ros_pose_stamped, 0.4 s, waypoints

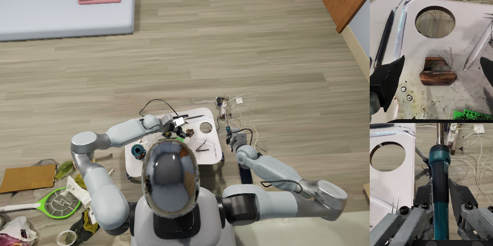R 442 -322 108, 70 3 -71, 5 -100 0, 19. L 513 -89 69, 17 -71 -68, -97 -23 0, 83. Camera -80 -25 1319, 45 -3 -89, -8 -100 -1
right_pose: {position: {x: 0.4424, y: -0.3221, z: 0.1077}, orientation: {x: -0.925, y: -0.022, z: -0.380, w: 0.008}}
right_gripper: {position: 0.0190}
left_pose: {position: {x: 0.5134, y: -0.0891, z: 0.0693}, orientation: {x: 0.718, y: -0.569, z: 0.316, w: 0.248}}
left_gripper: {position: 0.0831}

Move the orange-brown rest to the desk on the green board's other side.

right_pose: {position: {x: 0.4423, y: -0.3221, z: 0.1077}, orientation: {x: -0.925, y: -0.022, z: -0.380, w: 0.008}}
right_gripper: {position: 0.0000}
left_pose: {position: {x: 0.5151, y: -0.0880, z: 0.0155}, orientation: {x: 0.715, y: -0.572, z: 0.314, w: 0.249}}
left_gripper: {position: 0.0785}
